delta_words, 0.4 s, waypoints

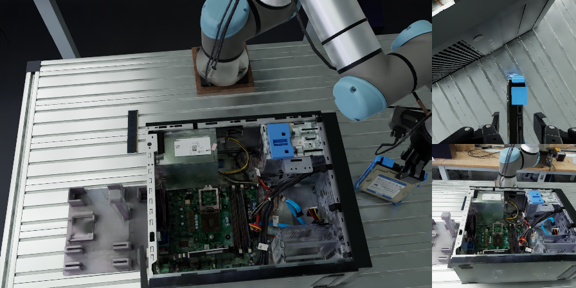R 409 813 368, 0 100 0, 42 0 91, 47. Camera 974, 0 89 46, 100 0 0

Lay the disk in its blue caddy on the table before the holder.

R down 62 tipaway 0 open 5
